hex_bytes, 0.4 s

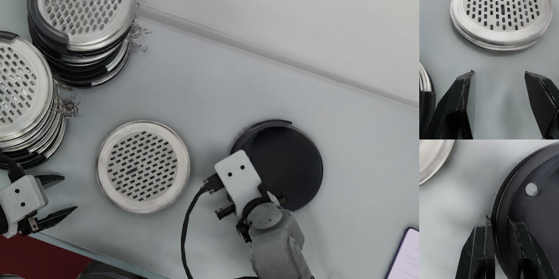R 43 964 93, -25 87 43, 86 0 50, 13. L -220 948 82, 72 59 35, 45 -1 -89, 44. Camera 991, 0 98 17, 100 0 0

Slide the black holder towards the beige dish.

80780180080380E7FDFFF80080080080080080071B
